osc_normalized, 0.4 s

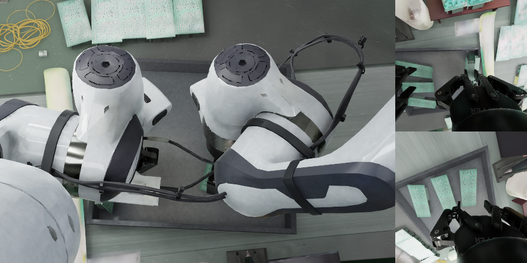R 478 -57 88, -2 2 -100, -89 46 3, 72. L 488 130 122, 2 10 -99, 18 98 10, 24. Camera 148 37 959, 43 -6 -90, -13 -99 0

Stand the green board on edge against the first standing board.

[-0.009, -0.007, -0.028, -0.020, -0.017, 0.051, -0.64, 0.000, 0.000, 0.000, 0.000, 0.000, 0.000, 1.00]
